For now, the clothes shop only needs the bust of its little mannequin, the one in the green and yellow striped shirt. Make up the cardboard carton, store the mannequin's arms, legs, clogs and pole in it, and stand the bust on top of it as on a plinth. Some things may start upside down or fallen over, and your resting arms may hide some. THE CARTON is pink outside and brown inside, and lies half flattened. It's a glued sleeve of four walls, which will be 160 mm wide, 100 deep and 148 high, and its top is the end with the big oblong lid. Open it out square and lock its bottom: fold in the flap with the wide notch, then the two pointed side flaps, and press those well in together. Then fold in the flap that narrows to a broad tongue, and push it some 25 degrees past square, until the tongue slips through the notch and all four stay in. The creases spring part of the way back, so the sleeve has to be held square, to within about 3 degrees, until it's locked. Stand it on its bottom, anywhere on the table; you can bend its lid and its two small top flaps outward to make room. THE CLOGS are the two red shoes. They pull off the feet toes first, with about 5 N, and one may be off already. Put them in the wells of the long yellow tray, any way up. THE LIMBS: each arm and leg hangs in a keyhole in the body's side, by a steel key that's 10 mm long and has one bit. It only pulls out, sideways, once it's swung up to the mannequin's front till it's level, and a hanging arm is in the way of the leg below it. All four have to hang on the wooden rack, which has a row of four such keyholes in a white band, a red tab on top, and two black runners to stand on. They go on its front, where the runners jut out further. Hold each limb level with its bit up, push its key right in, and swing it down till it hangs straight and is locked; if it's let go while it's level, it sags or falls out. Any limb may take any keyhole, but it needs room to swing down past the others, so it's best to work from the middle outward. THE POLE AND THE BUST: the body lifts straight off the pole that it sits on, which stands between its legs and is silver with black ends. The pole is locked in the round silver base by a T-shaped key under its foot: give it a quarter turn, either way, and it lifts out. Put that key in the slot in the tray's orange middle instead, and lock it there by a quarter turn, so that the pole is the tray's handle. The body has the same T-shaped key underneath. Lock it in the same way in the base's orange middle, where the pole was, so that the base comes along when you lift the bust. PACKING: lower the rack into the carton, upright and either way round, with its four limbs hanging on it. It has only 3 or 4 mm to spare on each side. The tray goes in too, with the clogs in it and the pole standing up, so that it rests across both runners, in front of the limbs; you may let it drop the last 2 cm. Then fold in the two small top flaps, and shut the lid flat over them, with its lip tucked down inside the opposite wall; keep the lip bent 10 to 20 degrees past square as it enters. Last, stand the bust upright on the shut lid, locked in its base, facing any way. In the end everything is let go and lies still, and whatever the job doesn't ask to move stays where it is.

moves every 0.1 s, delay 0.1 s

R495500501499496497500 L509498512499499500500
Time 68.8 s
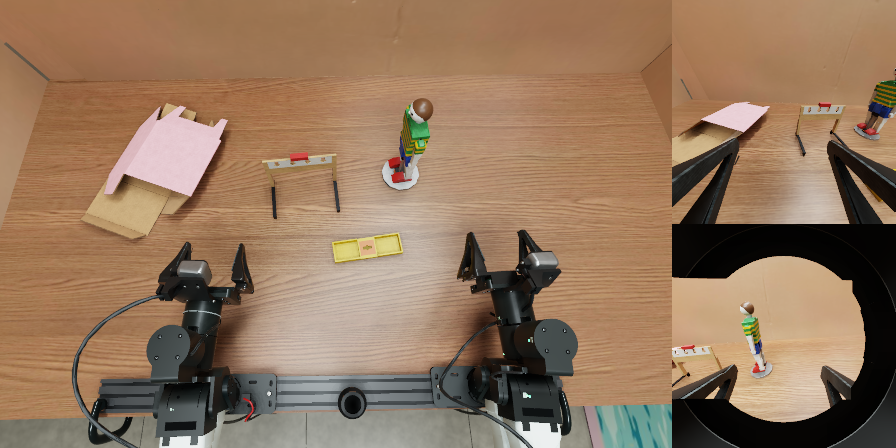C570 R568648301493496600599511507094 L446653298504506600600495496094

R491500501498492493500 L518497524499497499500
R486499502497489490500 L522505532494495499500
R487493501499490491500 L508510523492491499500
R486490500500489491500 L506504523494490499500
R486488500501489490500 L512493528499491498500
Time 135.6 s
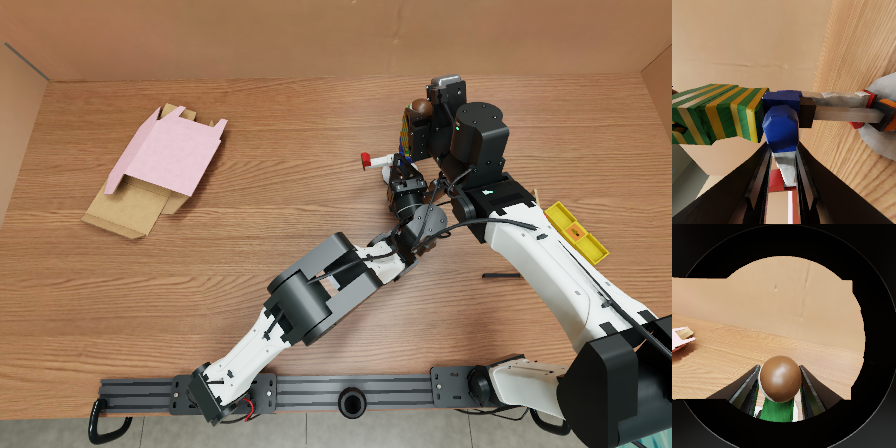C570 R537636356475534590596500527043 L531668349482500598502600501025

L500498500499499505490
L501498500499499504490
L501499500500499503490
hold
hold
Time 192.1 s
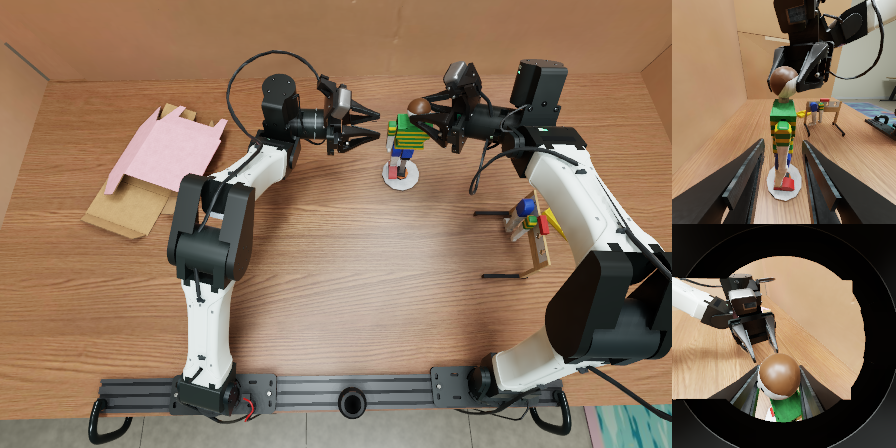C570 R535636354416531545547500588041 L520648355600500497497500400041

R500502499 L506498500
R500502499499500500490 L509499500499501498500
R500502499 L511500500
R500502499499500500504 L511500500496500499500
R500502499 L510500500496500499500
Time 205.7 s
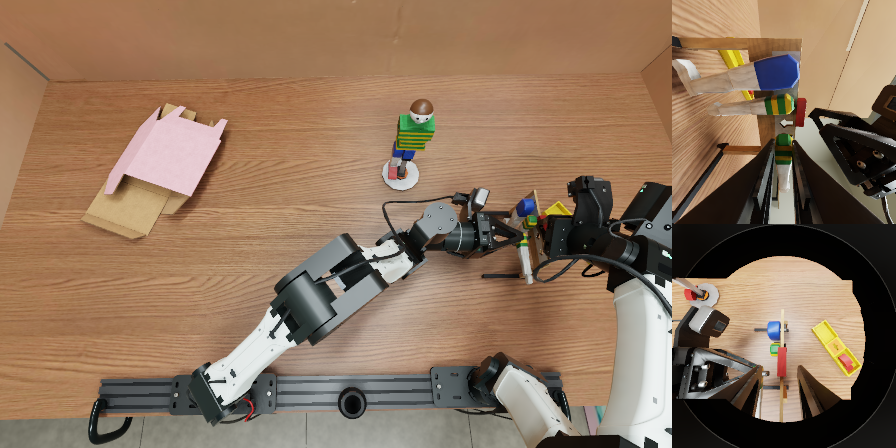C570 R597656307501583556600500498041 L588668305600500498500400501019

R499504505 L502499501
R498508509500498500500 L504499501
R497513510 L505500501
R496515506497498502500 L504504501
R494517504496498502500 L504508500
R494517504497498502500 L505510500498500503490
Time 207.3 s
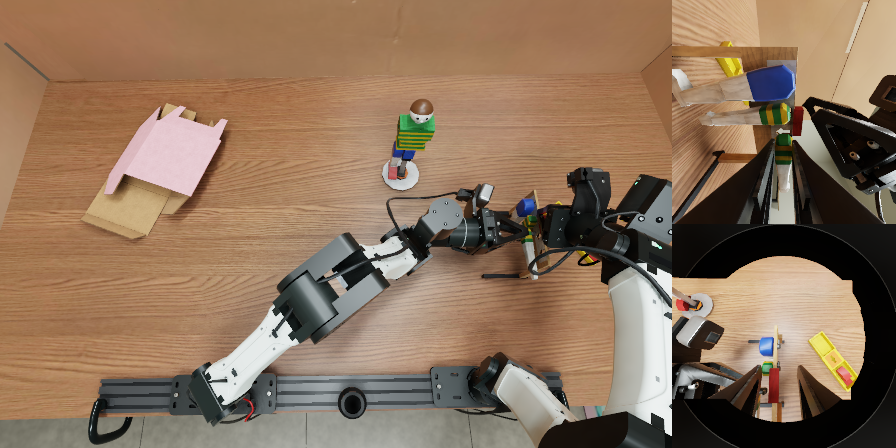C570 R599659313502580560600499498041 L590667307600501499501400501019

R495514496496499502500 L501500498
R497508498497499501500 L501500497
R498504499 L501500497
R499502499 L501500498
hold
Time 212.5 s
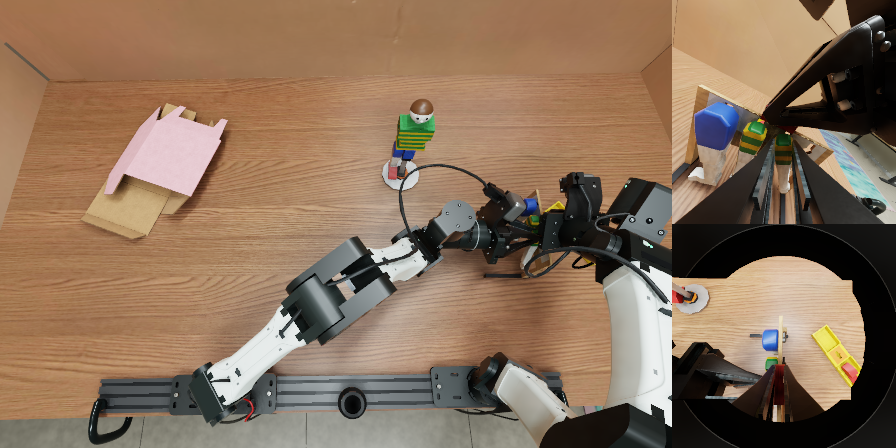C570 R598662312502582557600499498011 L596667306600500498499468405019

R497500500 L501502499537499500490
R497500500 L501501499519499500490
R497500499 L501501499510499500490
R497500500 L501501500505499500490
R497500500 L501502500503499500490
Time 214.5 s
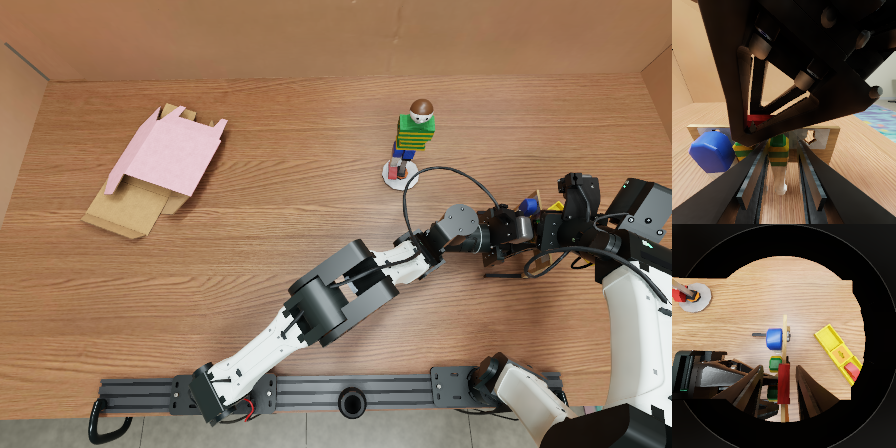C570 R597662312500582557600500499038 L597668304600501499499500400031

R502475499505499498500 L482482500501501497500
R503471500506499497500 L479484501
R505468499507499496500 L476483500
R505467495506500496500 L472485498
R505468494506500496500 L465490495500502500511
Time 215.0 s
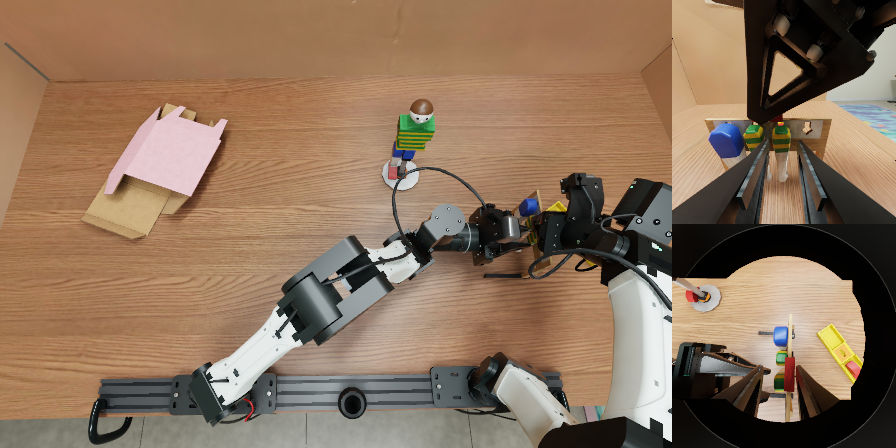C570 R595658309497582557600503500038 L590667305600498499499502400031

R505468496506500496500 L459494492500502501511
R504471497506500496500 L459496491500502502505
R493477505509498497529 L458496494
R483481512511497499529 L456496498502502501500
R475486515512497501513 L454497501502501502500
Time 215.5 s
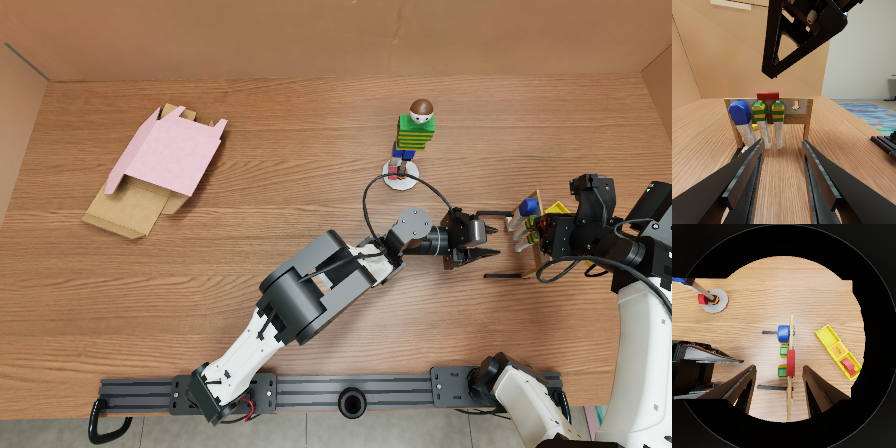C570 R594651309498578562600501503066 L574670304600500498498500400041

R469491516511498502500 L454497504502502502500
R470491517512500502500 L455496505503502501500
R473488518512501501500 L456496505503503501500
R475487517512502502500 L457498506502503502500
R475487518512502502500 L457499507502504503500
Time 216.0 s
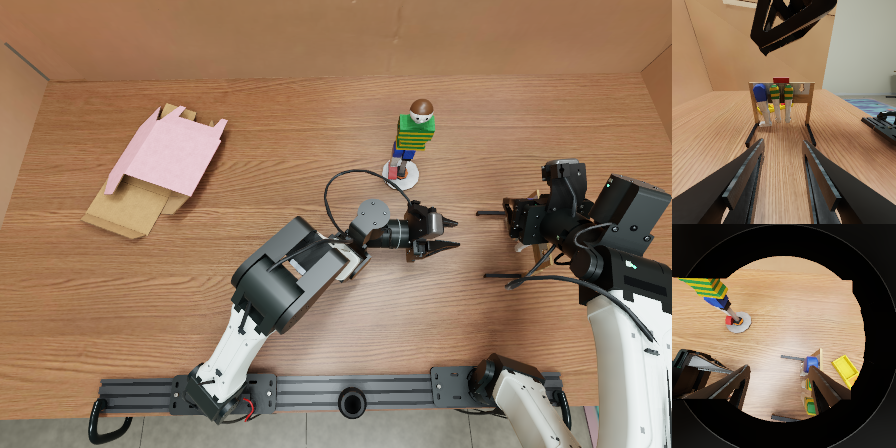C570 R580647318490566574599502512066 L557673309600504499499500400041

R475487518512502502500 L458498507502504503500
R474489519511502502500 L459496510503504502500
R474492521511502503500 L461493512504504501500
R476495521510502503500 L463491513504504500500
R477498520508502503500 L465494515503505500500
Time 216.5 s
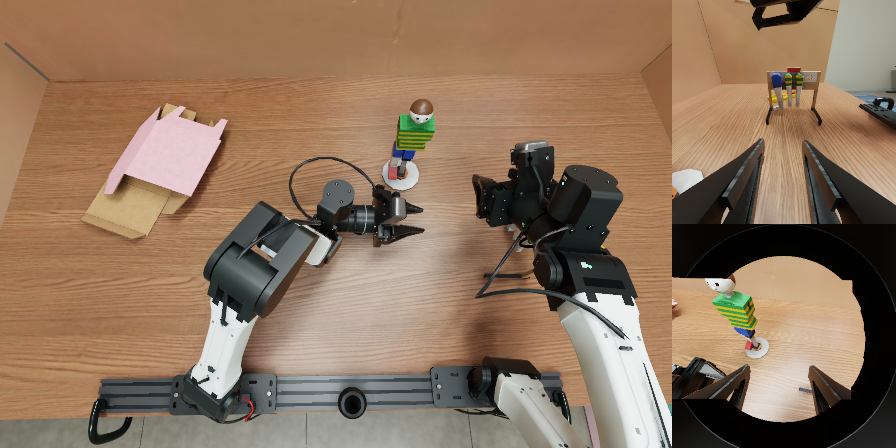C570 R565642327482550585598502519066 L541675318600507500500500400041

R477497520508502502500 L467497518502505501500
R477493521510502502500 L469499521502505500500
R487496514507504502500 L478499513503504500500
R486497514507504502500 L480501515502505500500
R481493518509503502500 L479504519500505501500
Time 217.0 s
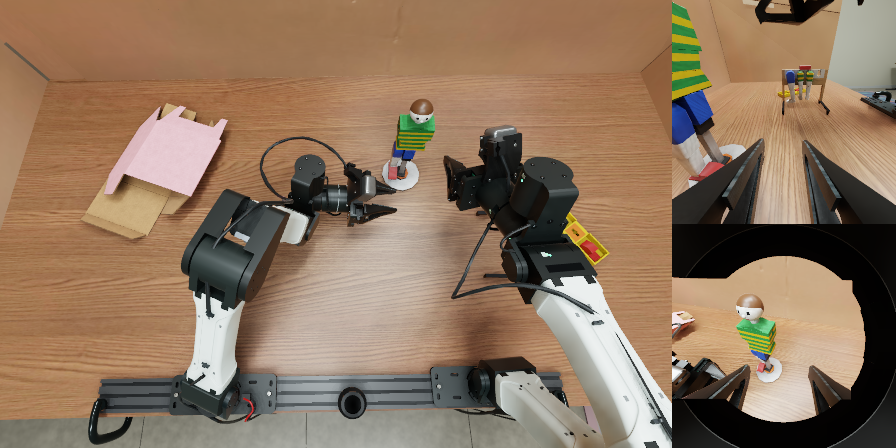C570 R554639335477538590597502524066 L530675328600509498498500400041

R476492521510501502500 L475502526501504500500
R476493522510501502500 L476500530502503499500
R476491523511501502500 L482499531502504498500
R475490522511501502500 L486499531501504498500
R486492515508503501500 L492498529499504498500
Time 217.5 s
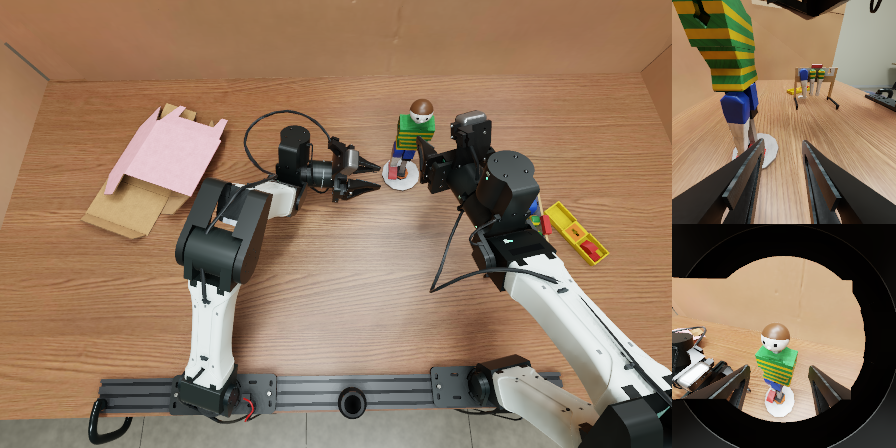C570 R541637344470522593595500531066 L522674344600508497497500400041

R497491508505504501500 L496498525498504498500
R504488505504505501500 L499499520497503498500
R505488504503505501500 L499501515496503499500
R504489504503505501500 L498503509494502500500
R504488504503504501500 L501503504496501500500
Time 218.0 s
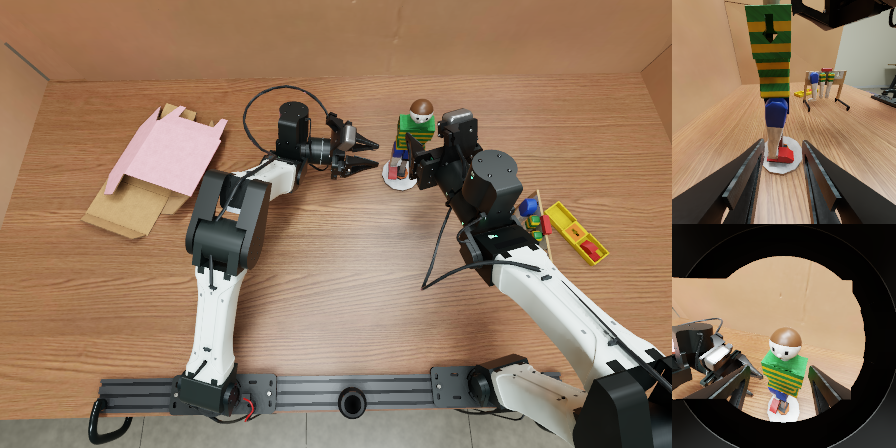C570 R539637345471521593595499530066 L522672354600507495494501400041

R503489504503503501500 L505504501497501500500
R502489503503502501500 L507506500497500500500
R501492502 L509506499497500501500
R500495501 L510506500496500501500
R499497500 L512506499497500501500
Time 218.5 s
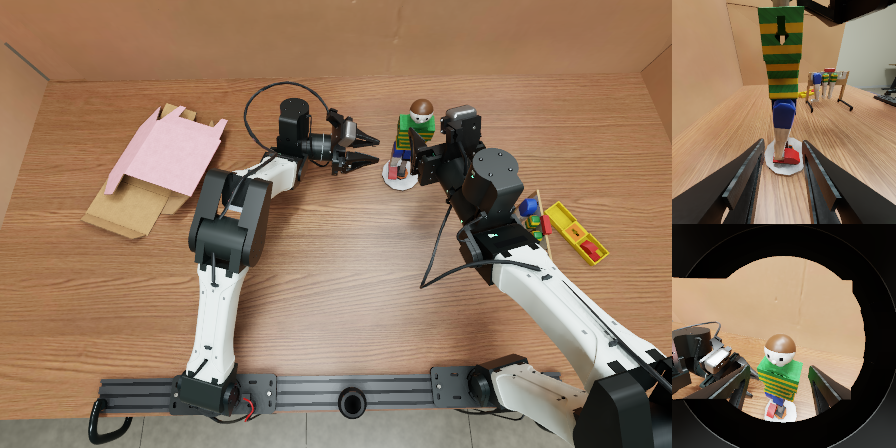C570 R540635346474519595596499527066 L523672356600506495495503400041

R499498500 L514507498497500501500
L512508497496500501500
L509506497496500501500
L506506497496500501500
L505505497497500501500
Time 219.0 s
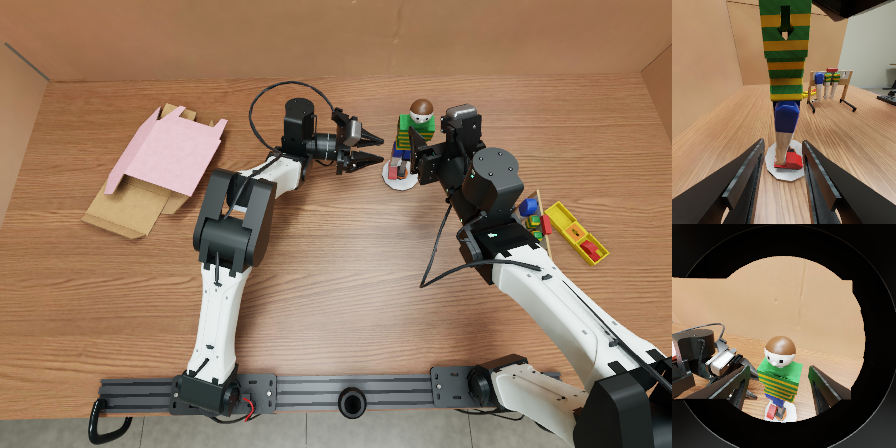C570 R540635346474518595596499527066 L525672356600506496495503400041

L505505497497500501500
L506505497497500501500
L505505497497500501500
L503504497
L501504499
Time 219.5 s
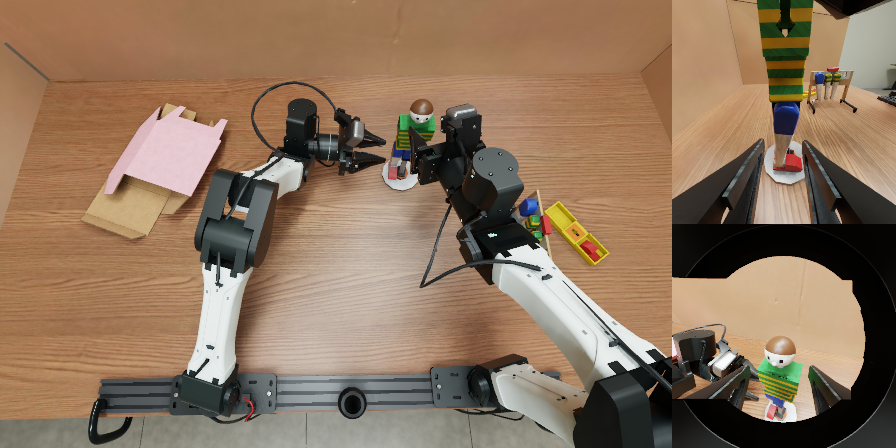C570 R540635346474518595596499527066 L527673355600507496495501400041

L500503499
L499503499
L499502499
L499502499
L499502499
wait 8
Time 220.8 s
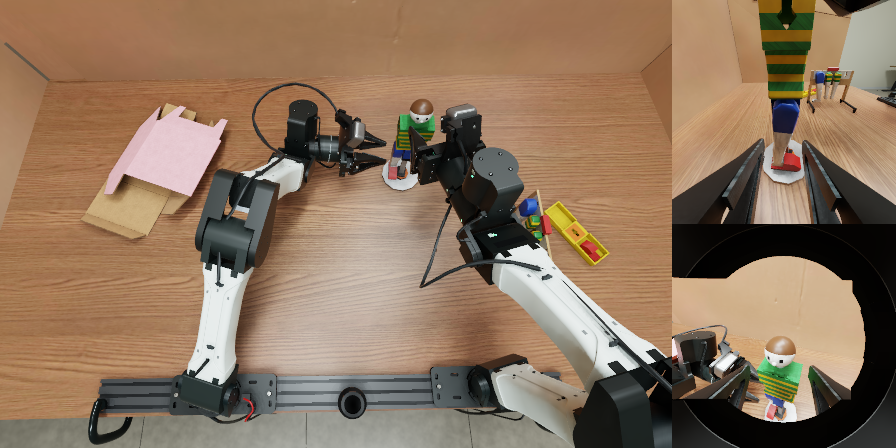C570 R540635346474518595596499527066 L527674355600507496496500400041

hold
R498501508 L505500500
R495502514500500501500 L510501500
R494506518 L513501500501501500500
R496512513497500500500 L512498500
R496511511497500500500 L511494502503500499500
R496508510 L510490505504500499500
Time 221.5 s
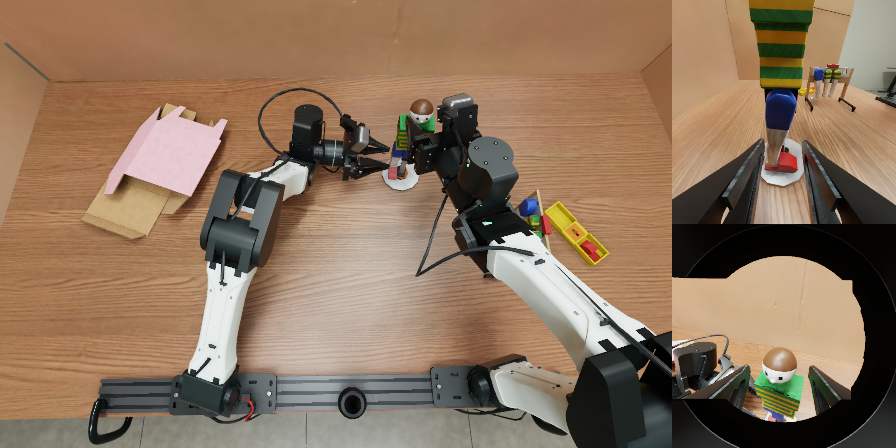C570 R539634351474517595596499527066 L529677354600508494495498400041

R496508510 L510490506504500499500
R496509510 L511490505503500499500
R496509510 L510490504503500499500
R496509510 L510491504503500499500
R496509508 L510490505504500499500
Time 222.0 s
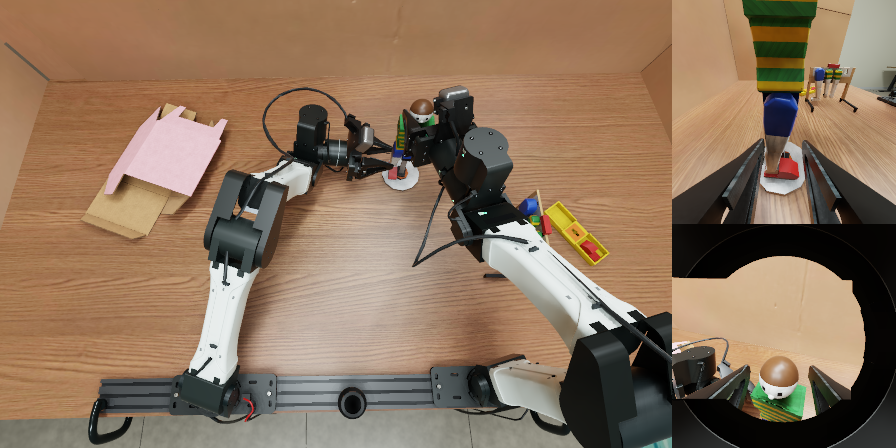C570 R538634355474516595596499527066 L531677354600508494494498400041

R497510505 L508490505504499499500
R497509503 L506490505503499499500
R498509502 L505490505503499499500
R498509502 L504490505503500499500
R497509502 L504490504503500499500
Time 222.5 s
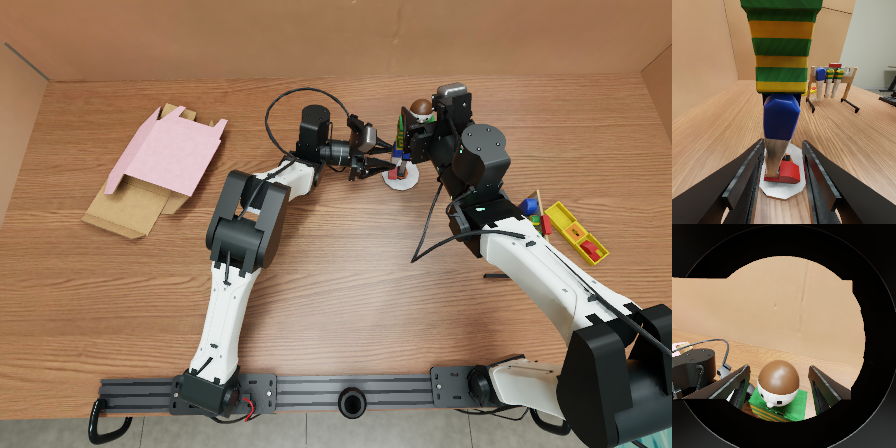C570 R537634356474516595596499527066 L532676354600508494495499400041

R498509502 L504491504503500499500
R498507501 L503494502
R499504500 L502496501
R499502500 L500498501
hold
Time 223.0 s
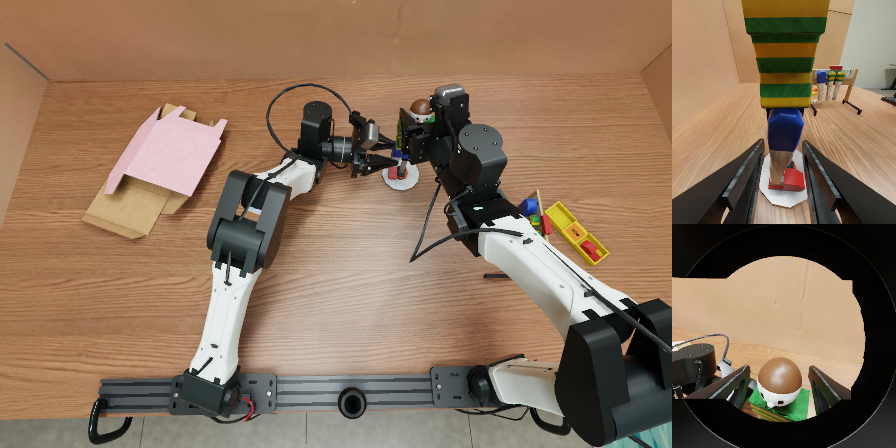C570 R537636356474518595596500527066 L533675355600507495494501400041

hold
hold
R500500500500500500469 L500500500500500500476
R500500500500500500469 L500500500500500500476
R500500500500500500486 L499500500500500500489
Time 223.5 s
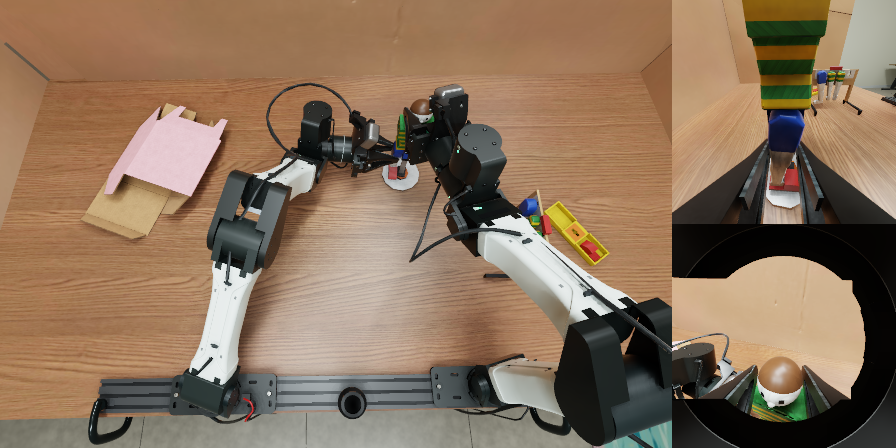C570 R537636356473518595596500527042 L533674355600507495494501400025

R500500500500500500494 L500500500500500500493
R500501500500500500494 L500500500500500500493
R500500500500500500494 L500500500500500500493
R500501499500500500504
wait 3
L498493492492502501490
L497487485484504501490
L497487483478503502490
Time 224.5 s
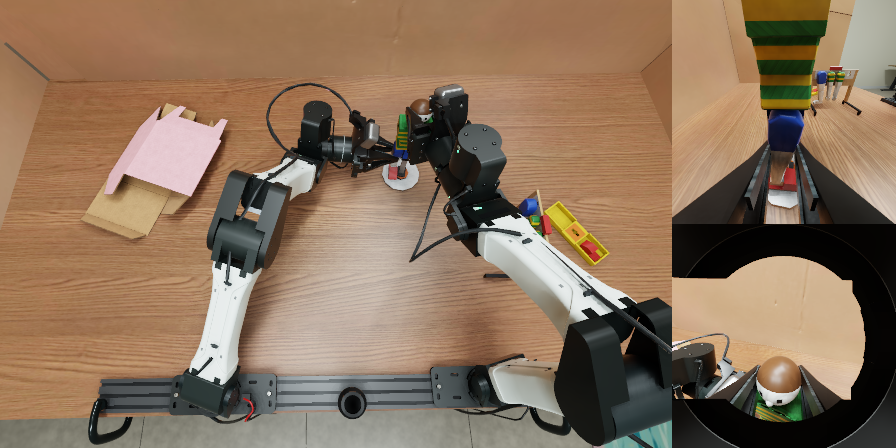C570 R537636356473518595596500527042 L533674355600508494494495400025

L497487483475503502490
L497487483475504502490
L497486483474504501490
L497486483474504501490
L498486483473504501490
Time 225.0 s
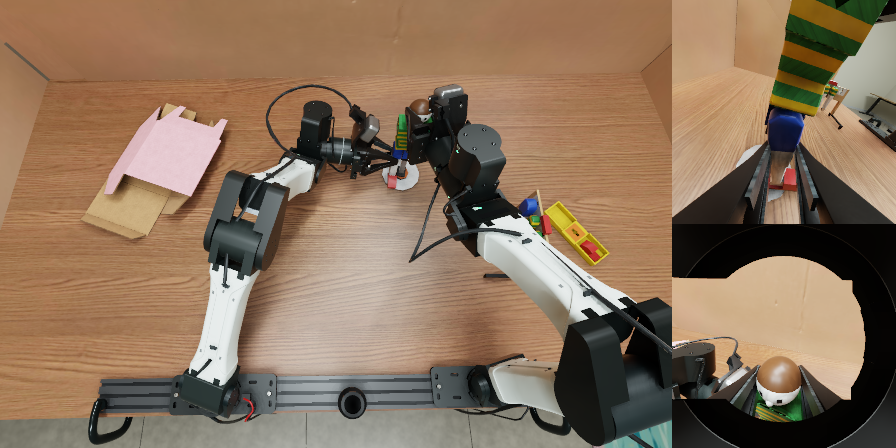C570 R537636356473518595596500527042 L533674352599509492495465406025

L498485483473504502490
L498485483473504502490
L498484483473504502490
L498484483473503502490
L498483483473503502490
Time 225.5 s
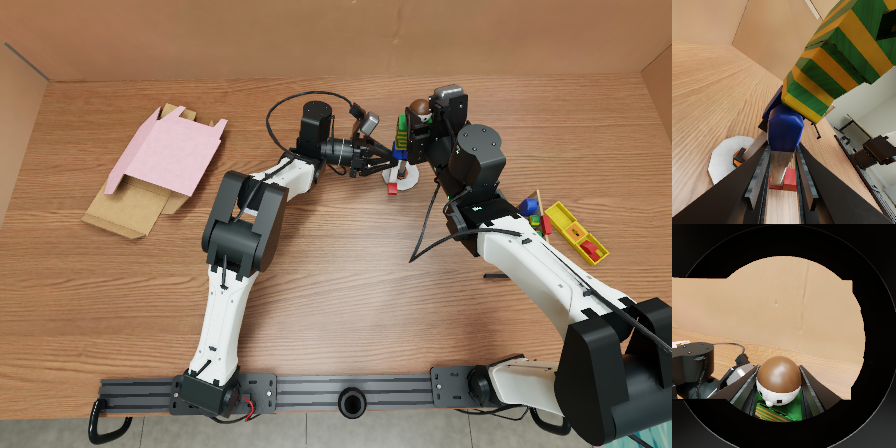C570 R537636356473518595596500527042 L532673350599508489497436423025

L498483484473504502490
L498482484474504501490
L498481484475504501490
L498481485474504501490
L498480485473504502490
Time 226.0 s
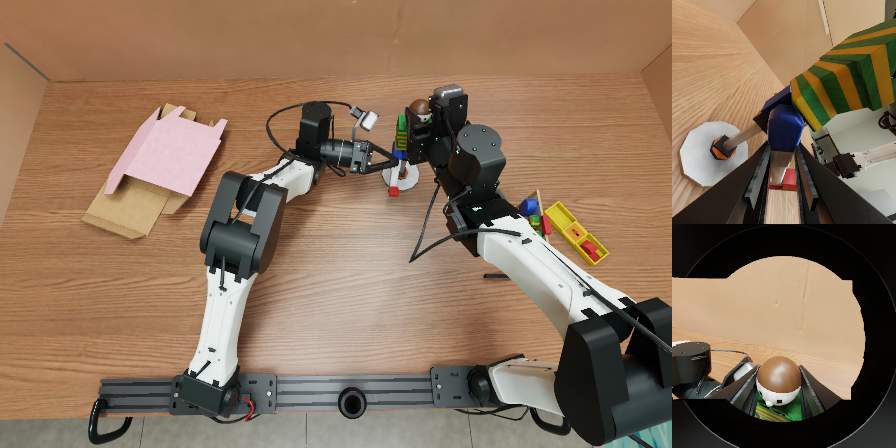C570 R536636356473518595596500527042 L532671349599507487499416446025

L498480485472505502490
L498480485473504502490
L498480486473504502490
L498480486472504502490
L499484489476504502490
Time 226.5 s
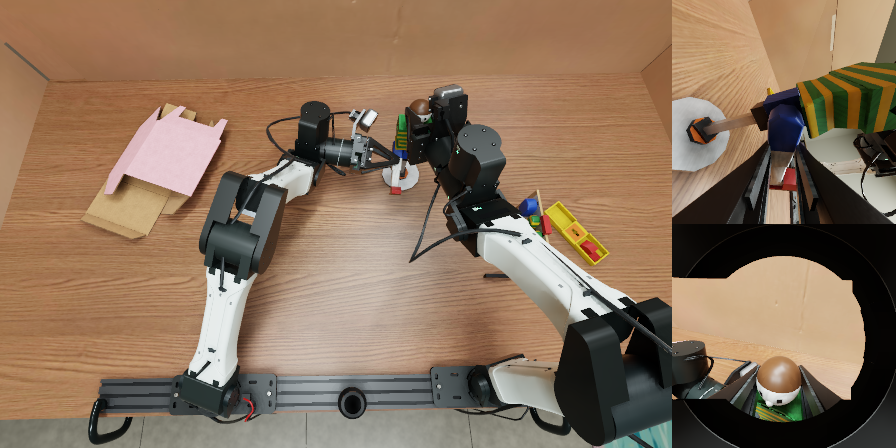C570 R536636356473518595596500527042 L532669347599504485501403476025

L499488493480503502490
L500491494486502502490
L500493496488502502490
L501496498488501501490
L501497499489501501490
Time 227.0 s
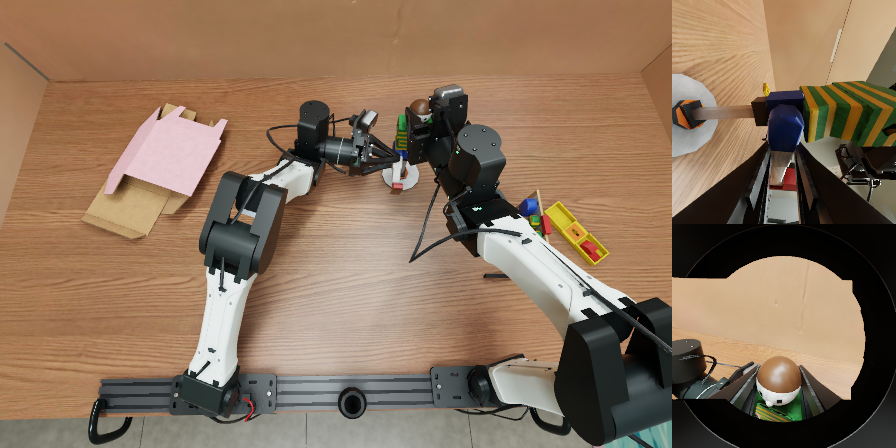C570 R537636356473518595596500527042 L532668347599504484503400495025

L501499499491501501490
L500500499495501501490
hold
hold
hold
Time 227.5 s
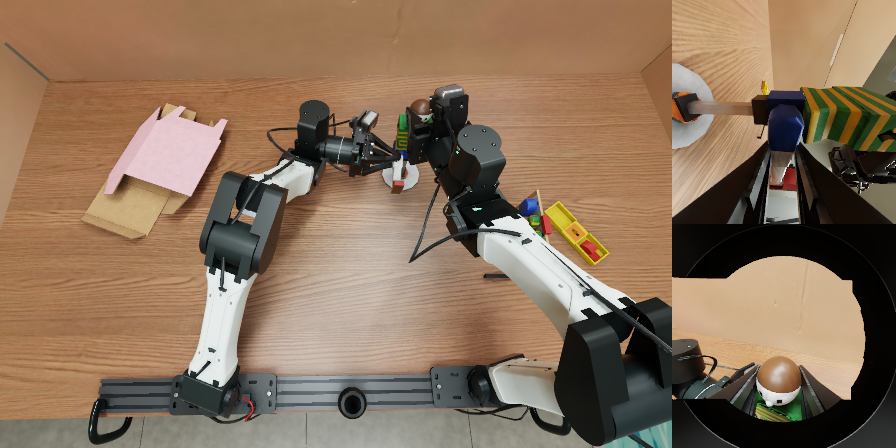C570 R537636356474517595596500526042 L532667347599503483504400501025

L494498498
L488496496
L488496495
L488492494
L486490494500501500490
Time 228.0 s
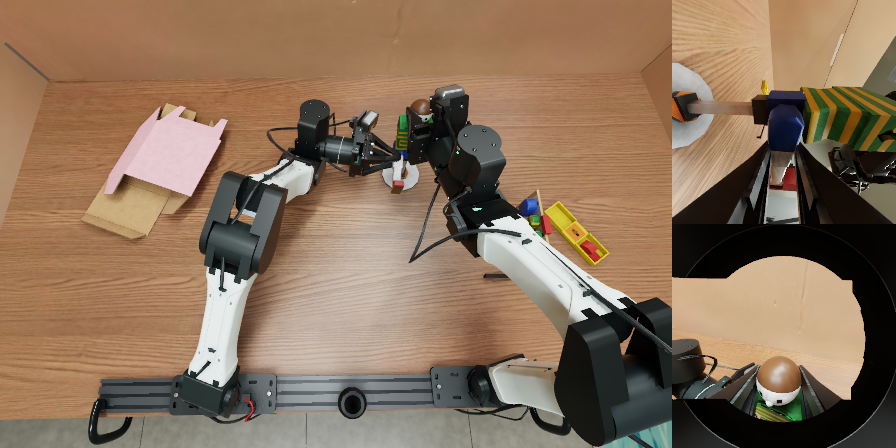C570 R537636356474517595596501526042 L532667347599504483504400501025

L484490494
L482490494
L484493496
L487496497
L489499499
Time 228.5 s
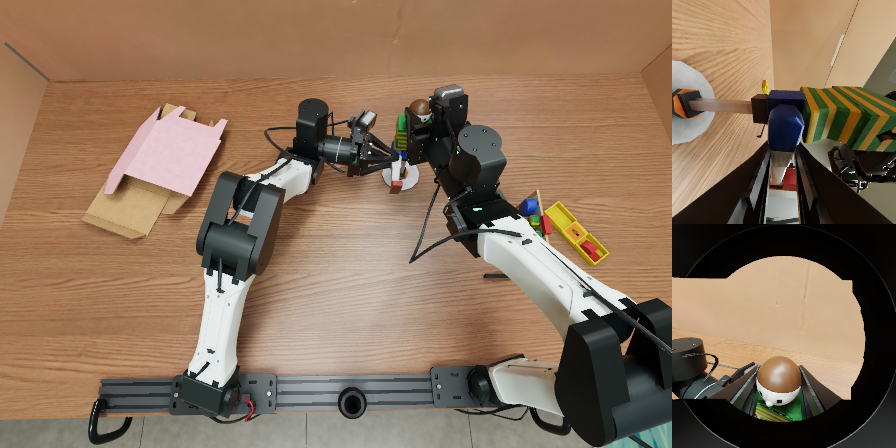C570 R536636356472517595596501528042 L531667347599504484505400501025

L490501500499501499490
L490501500
L490501500
L490501500
L490501500
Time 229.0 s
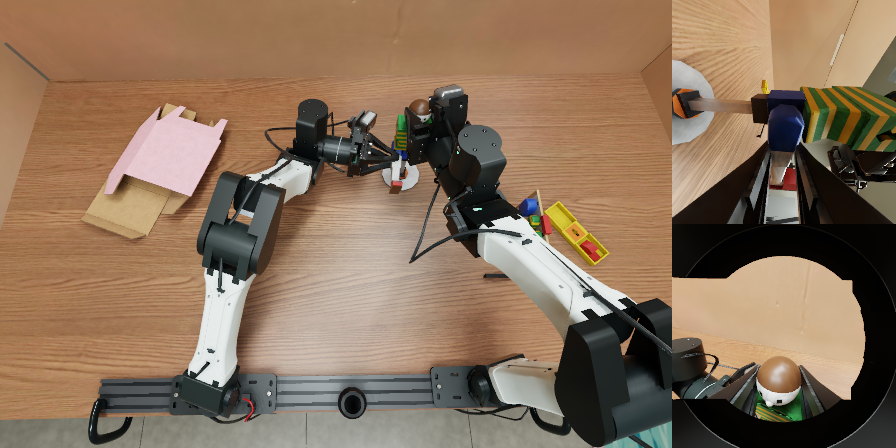C570 R536636356472517595596501528042 L531667347599504483504400502025

L490502500
L491501500
L492501501
R502500501 L494501501
R502500501 L495501501
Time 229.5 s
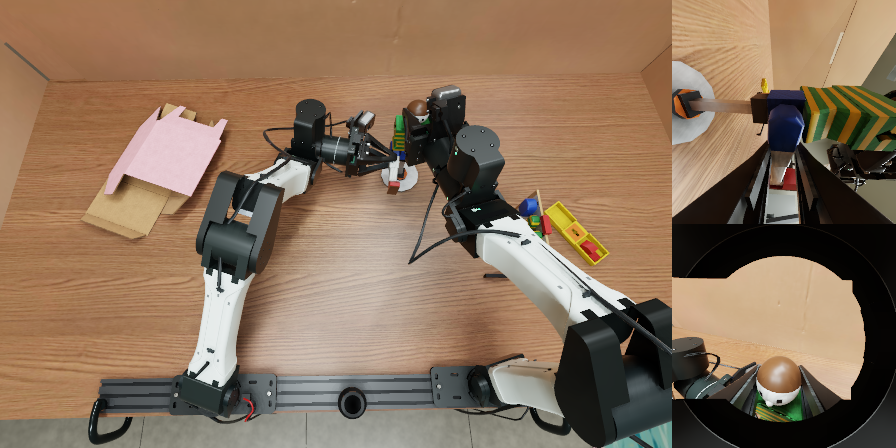C570 R535636356472517594596501529042 L530667347598503482503400502025

R503500502 L496501501
R503500502 L497501501
R503500502 L497501501
R503500502 L497501501
R504500502 L498502501500498501490
R504500502 L498502501501497500490
R503500502 L499502501502496500490
R504500502 L500502501501495501490
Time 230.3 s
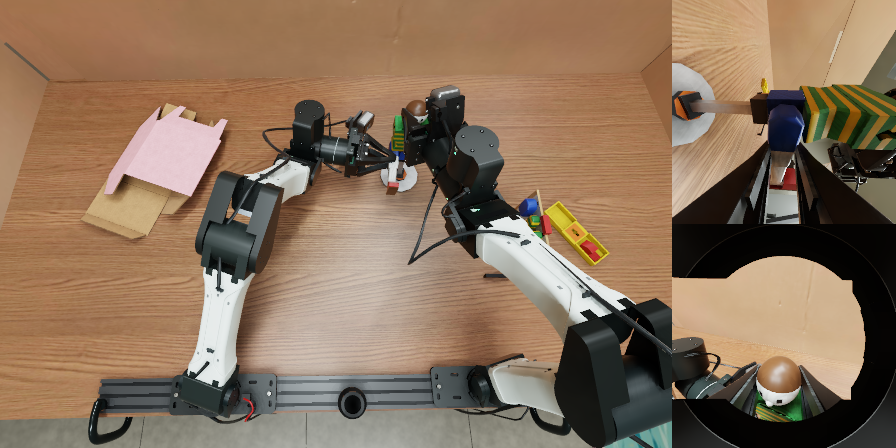C570 R534636355471517594595501530042 L530667346598503483503400499025

R505500502 L502502501500495501490
R505500502 L503501501501494501490
R505500502 L503501502500495501490
R506500502500503499500 L503501502499496501490
R506500503500503499500 L503501502499496501490
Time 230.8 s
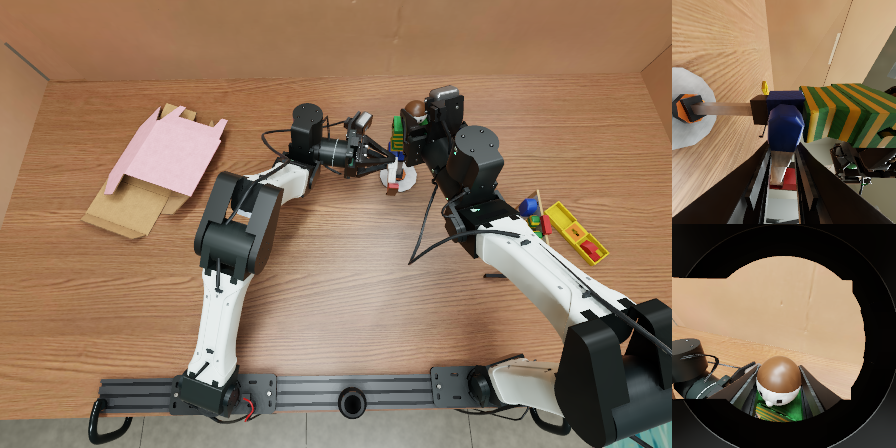C570 R534636355470517594595501530042 L530667346599503485502400497025

R506500503500503499500 L503501502499496501490
R506500502500503500500 L503501502499496501490
R506500503500503500500 L503501502499497501490
R506500502500503499500 L503501502499497501490
R506500502500503499500 L503501502499497501490
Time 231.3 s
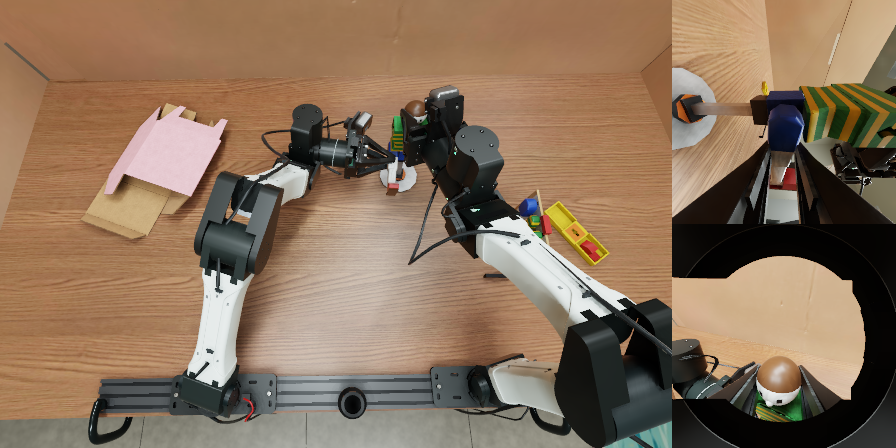C570 R534636355470517594595501530042 L530667346599503485502400497025

R505500502500503500500 L506502504499497501490
R505499503 L509502505498497501490
R505500502500503500500 L511503507498497501490
R505500502 L511503507498497501490
R503500502 L514503506498498501490
R498500500 L517500505498498501490
R497500500 L518496501
R497500500 L517494498499498500490
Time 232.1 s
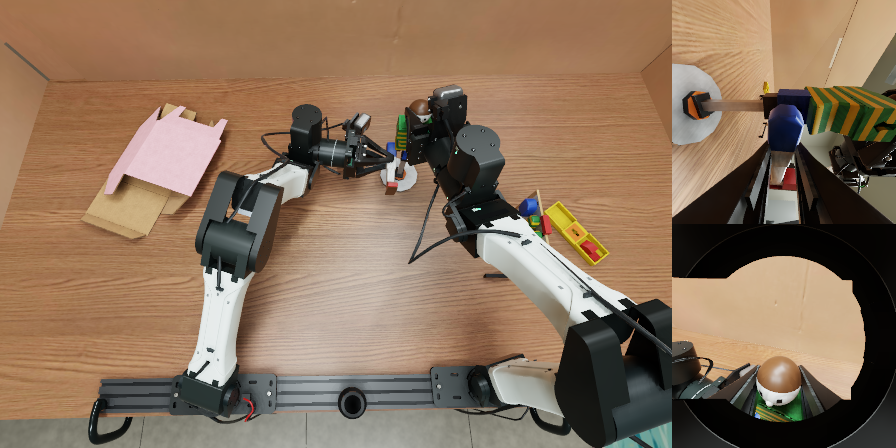C570 R536636356474518595596500526042 L529669347599503486503400502025

R497500500 L517494498
R497500500 L517496498
R497500500 L516498498
R497500500 L516498499
R497500500 L516498498
